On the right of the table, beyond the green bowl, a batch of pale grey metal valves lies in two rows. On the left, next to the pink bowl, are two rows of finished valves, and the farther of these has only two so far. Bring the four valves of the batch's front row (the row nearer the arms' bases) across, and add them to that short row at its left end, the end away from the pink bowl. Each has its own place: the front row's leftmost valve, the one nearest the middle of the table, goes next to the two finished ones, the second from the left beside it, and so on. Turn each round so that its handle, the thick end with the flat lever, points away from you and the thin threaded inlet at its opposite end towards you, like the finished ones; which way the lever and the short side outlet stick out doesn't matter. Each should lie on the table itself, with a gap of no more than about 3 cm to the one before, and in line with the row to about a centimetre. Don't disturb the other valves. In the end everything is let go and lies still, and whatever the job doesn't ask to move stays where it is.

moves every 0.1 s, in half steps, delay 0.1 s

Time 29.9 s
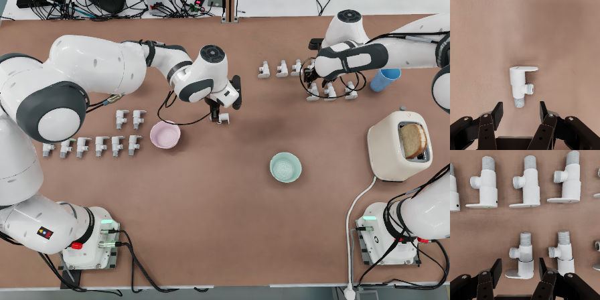C570 R591745409502600499600498497058e623608321 L485743376499600501503501400058e406612315

R502498509502504506500 L520524501
R502500506 L515520502
L508510503
L503502503
L497496503
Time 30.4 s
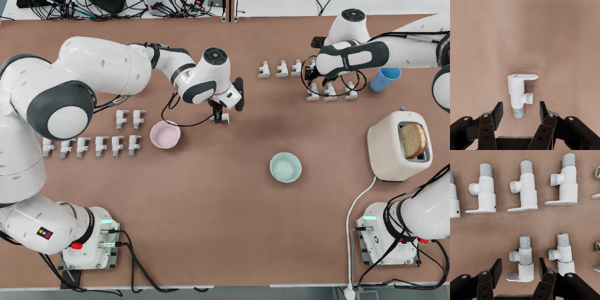C570 R592745411500600500600500494058e623608321 L488747376500600500503500400058e408614317

L496494501
L494494500
L493494498
L493494498
L493494498
L493494498
L493496498
L493496498
L495496497
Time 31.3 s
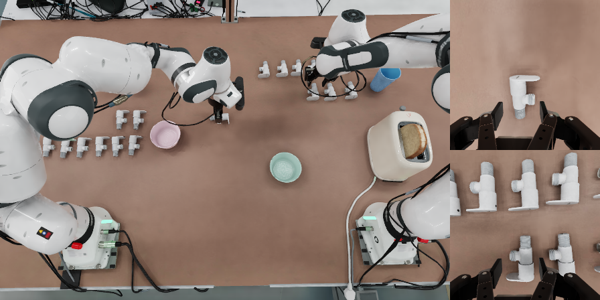C570 R592745410500600500600500495058e623608321 L489746376501600500503500400058e408614317

L495498494
L495500494
L495500494
L495500494
L497500497
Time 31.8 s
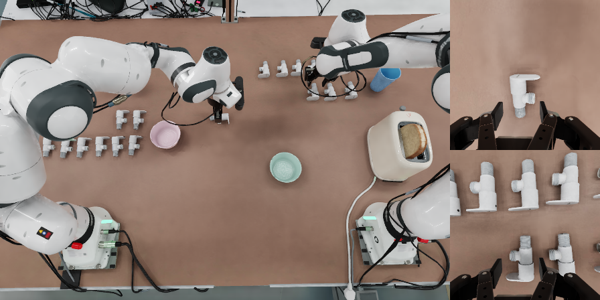C570 R592745410500600500600500495058e623608321 L488746376500600500503500400058e408614317

hold
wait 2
R498514501 L497516497498498501500
R498528501 L493530495498496501500
R497536503 L493538495
R497542503 L500542497
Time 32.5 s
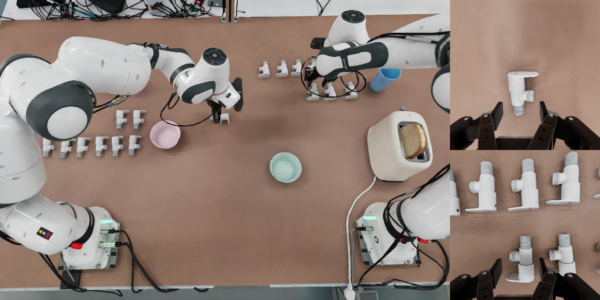C570 R592747410500600500600500495058e623608321 L486747375499600500503500400058e408614317

R498540504 L508542501
R498534504 L514540504502496496500
R500524506 L517534507502496496500
R498520507 L517534507502496496500
R498520507 L518534508503496495500
